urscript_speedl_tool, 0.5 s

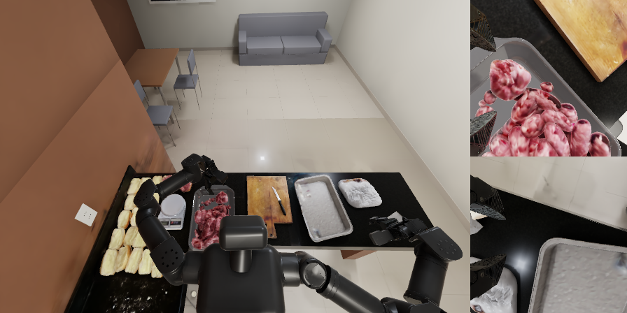R 686 1002 300, 10 95 28, -34 -23 91, 51. L -131 1048 557, 20 97 -17, -66 0 -75, 82. Camera 1180, -2 79 62, 100 3 0

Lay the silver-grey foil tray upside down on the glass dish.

speedl(in_tool([0.229, 0.017, 0.091, -0.32, 0.23, 0.27]), a=5) # right
rq_move(119) # right
speedl(in_tool([0.000, 0.000, 0.000, 0.00, 0.00, 0.00]), a=5) # left
rq_move(32) # left
